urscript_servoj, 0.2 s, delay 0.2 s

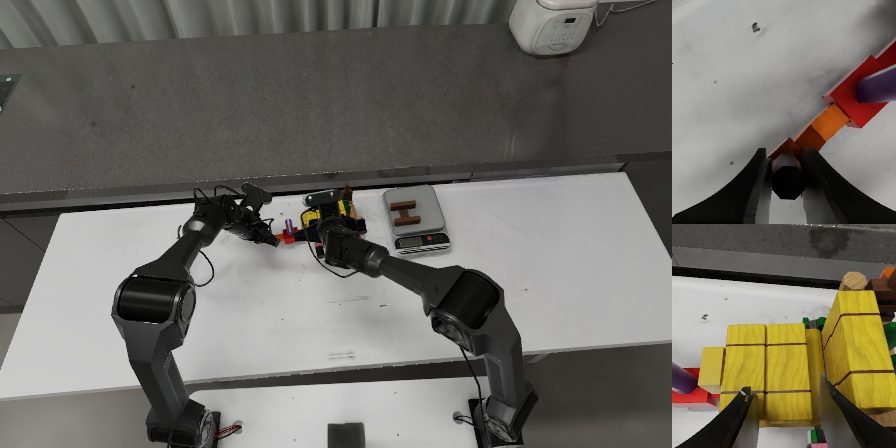R joints 47 116 -85 -50 34 73, 424 25 109, 69 14 -71, 19 -98 -1, 33. L joints -9 110 -76 -17 42 36, 426 184 69, 31 -22 -93, -57 -82 0, 16. Camera -98 10 933, 53 -1 -85, -5 -100 -2
servoj([0.8191, 2.0178, -1.4860, -0.8794, 0.5922, 1.2767]) # right
rq_move(169) # right
servoj([-0.1487, 1.9150, -1.3321, -0.3048, 0.7296, 0.6299]) # left
rq_move(215) # left

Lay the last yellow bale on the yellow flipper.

servoj([0.8559, 1.9660, -1.4805, -0.8436, 0.6500, 1.2526]) # right
rq_move(170) # right
rq_move(255) # left
